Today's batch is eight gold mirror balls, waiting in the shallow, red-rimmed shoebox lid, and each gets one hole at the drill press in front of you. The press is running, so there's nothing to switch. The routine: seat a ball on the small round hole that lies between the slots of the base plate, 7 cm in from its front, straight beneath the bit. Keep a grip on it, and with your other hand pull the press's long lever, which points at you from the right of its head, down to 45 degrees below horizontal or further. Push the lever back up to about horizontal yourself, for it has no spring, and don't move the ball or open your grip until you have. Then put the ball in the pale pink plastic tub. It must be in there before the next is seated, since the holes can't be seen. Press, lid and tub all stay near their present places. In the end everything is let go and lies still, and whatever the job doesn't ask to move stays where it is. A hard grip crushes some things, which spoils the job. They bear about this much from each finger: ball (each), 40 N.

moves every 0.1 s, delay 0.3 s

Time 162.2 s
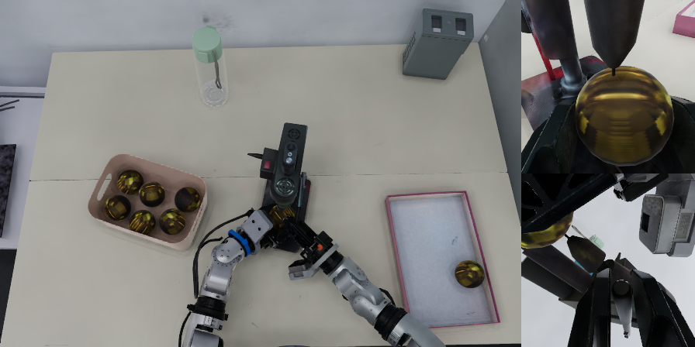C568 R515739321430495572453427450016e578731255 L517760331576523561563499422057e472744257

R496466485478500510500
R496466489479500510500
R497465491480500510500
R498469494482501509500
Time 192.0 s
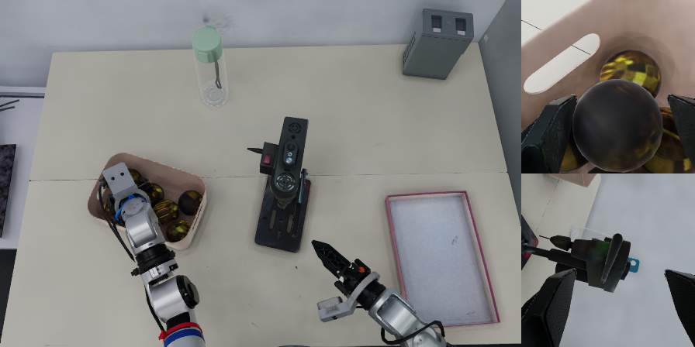C568 R526713301432518571474403499068e591722239 L426754345463568563586501551067e462719277

L508469497510501506500
L510460496513501508500
L510459497514502508500
L509462498513502508500
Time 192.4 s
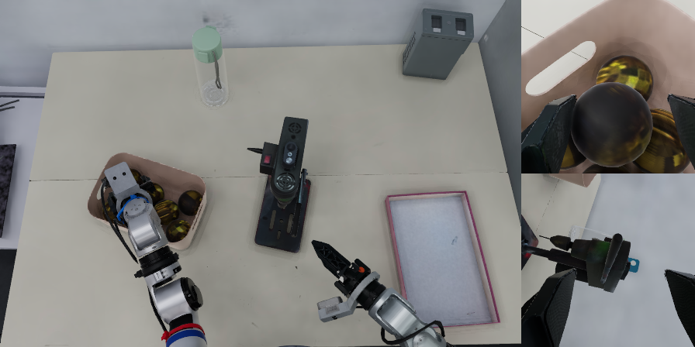C568 R526713301432518571474403499068e591722239 L428749344461563567586501550067e464722276

L506475498509502506500
L505485499506502504500
L502495499503501501500
L502500499
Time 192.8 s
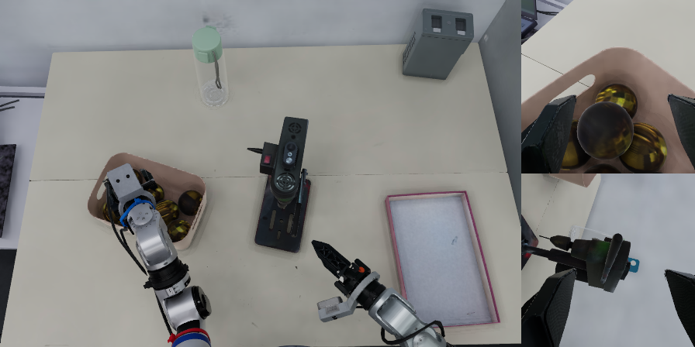C568 R526713301432518571474403499068e591722239 L431736344457547577587501549067e467727274

L502503500
L502504500
L501505499
L501504499
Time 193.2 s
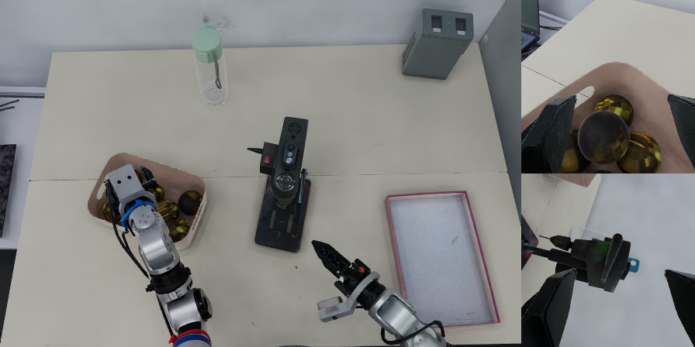C568 R526713301432518571474403499068e591722239 L431733344456544578587501549067e467729273

L501503500
hold
hold
hold
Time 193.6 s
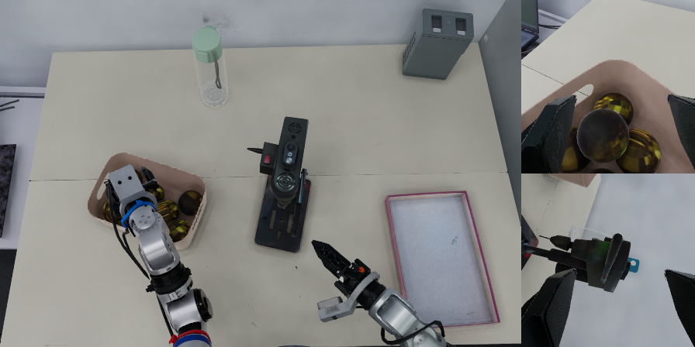C568 R526713301432518571474403499068e591722239 L431734344457545578588500548067e467729273

hold
hold
hold
hold
